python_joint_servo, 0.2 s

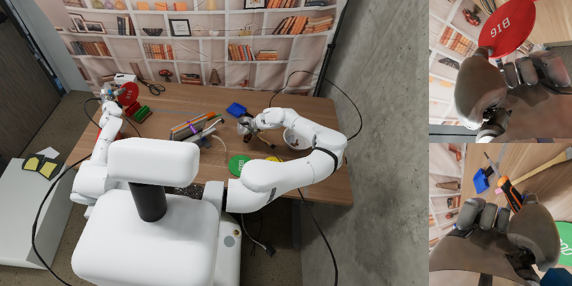R joints 27 -66 -104 -99 -75 32 -1, 583 -244 84, 59 -38 -71, -37 -91 18, 34, tips -65 -144 231, -62 -189 232, -31 -148 132, -10 -150 128, 9 -157 121. L joints 43 29 0 -94 6 38 14, 716 459 216, 74 -35 -58, 38 92 -7, 4, tips -52 163 212, -54 177 214, -28 156 122, -8 158 118, 12 163 109. Camera -287 -155 1106, 61 7 -79, 11 -99 0
right.servo_j([0.469, -1.148, -1.821, -1.720, -1.312, 0.563, -0.021])
right.gripper.move(0.034)
right.move_thumb(-0.065, -0.144, 0.231)
right.move_index(-0.062, -0.189, 0.232)
right.move_middle(-0.031, -0.148, 0.132)
right.move_ring(-0.010, -0.150, 0.128)
right.move_little(0.009, -0.157, 0.121)
left.servo_j([0.749, 0.504, -0.002, -1.639, 0.105, 0.670, 0.241])
left.gripper.move(0.004)
left.move_thumb(-0.052, 0.163, 0.212)
left.move_index(-0.054, 0.177, 0.214)
left.move_middle(-0.028, 0.156, 0.122)
left.move_ring(-0.008, 0.158, 0.118)
left.move_little(0.012, 0.163, 0.109)

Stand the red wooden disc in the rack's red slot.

right.servo_j([0.451, -1.111, -1.803, -1.602, -1.244, 0.530, -0.008])
right.gripper.move(0.000)
left.servo_j([0.676, 0.498, 0.025, -1.523, 0.111, 0.642, 0.242])
left.gripper.move(0.000)
left.move_thumb(-0.053, 0.163, 0.212)
